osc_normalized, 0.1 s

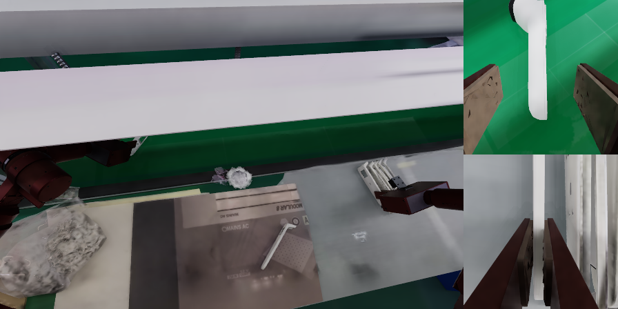R 373 -549 31, 33 6 -94, 16 -99 0, 5. L 644 199 54, 52 -37 -77, -58 -82 0, 45. Base. Head -10 64. Camera 273 -14 655, 42 -15 -89, -17 -98 8

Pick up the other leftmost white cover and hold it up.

[0.002, 0.001, 0.039, 0.000, 0.000, 0.000, 1.00, 0.000, 0.000, 0.000, 0.000, 0.000, 0.000, -0.20, 0.000, 0.000, 0.000, 0.000, 0.000]
